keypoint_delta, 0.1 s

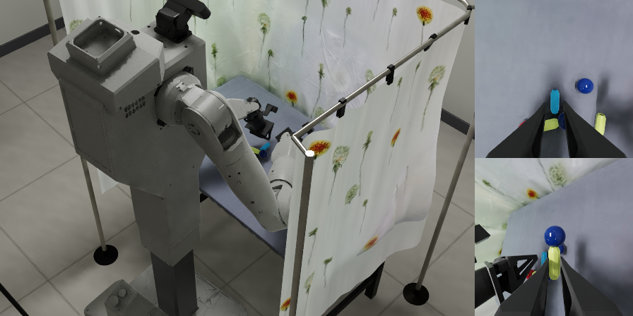R 202 1887 1919, 2 67 74, 62 57 -53, 18. L 114 1930 1991, 30 93 20, 77 -11 -63, 28. Base. Head 0 57. Camera 1989, 0 72 70, 100 0 0

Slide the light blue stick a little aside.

R500500500509508493491492508 L502503498504500498496502502 B500500500 E500500
